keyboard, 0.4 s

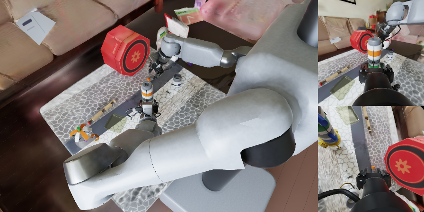R -42 905 860, -33 93 18, -55 -35 76, 41. L -54 837 631, -5 46 89, 100 0 5, 56. Camera 992, 0 82 58, 100 0 0

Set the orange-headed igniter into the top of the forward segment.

R> a2 f8 w12 k3 e2 l3 L> x41
